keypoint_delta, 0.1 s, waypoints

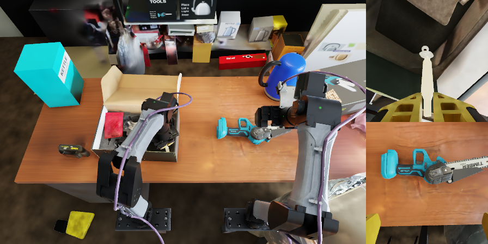R 292 618 358, 0 89 45, 100 2 -2, 93. L -87 789 347, 2 100 -4, 87 0 48, 6. Camera 923, -2 87 49, 100 2 0

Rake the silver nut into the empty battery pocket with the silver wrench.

R500500500 L485500509496500494508500497
